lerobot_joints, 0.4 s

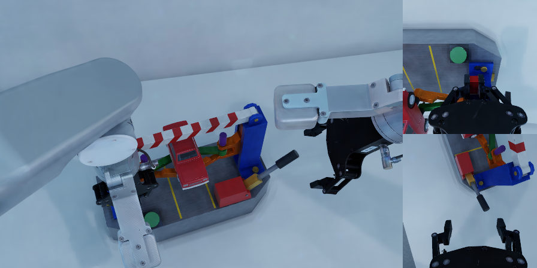R joints 114 46 -110 -98 49 43 48, 472 -112 211, 23 33 -92, 97 -10 21, 69. L joints -114 25 127 -81 -3 -31 -58, 486 157 114, 9 1 -100, -20 98 -1, 12. Camera 193 86 731, 54 -7 -84, -13 -99 0
{"right_j1.pos": 113.5, "right_j2.pos": 46.0, "right_j3.pos": -110.0, "right_j4.pos": -98.0, "right_j5.pos": 48.7, "right_j6.pos": 43.0, "right_j7.pos": 47.6, "right_grip.pos": 98, "left_j1.pos": -113.7, "left_j2.pos": 24.7, "left_j3.pos": 127.4, "left_j4.pos": -81.2, "left_j5.pos": -3.1, "left_j6.pos": -30.7, "left_j7.pos": -57.7, "left_grip.pos": 17}

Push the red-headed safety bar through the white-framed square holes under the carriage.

{"right_j1.pos": 113.5, "right_j2.pos": 46.0, "right_j3.pos": -110.0, "right_j4.pos": -98.0, "right_j5.pos": 48.7, "right_j6.pos": 43.0, "right_j7.pos": 47.6, "right_grip.pos": 100, "left_j1.pos": -113.8, "left_j2.pos": 24.9, "left_j3.pos": 127.3, "left_j4.pos": -81.9, "left_j5.pos": -2.4, "left_j6.pos": -29.9, "left_j7.pos": -57.3, "left_grip.pos": 38}
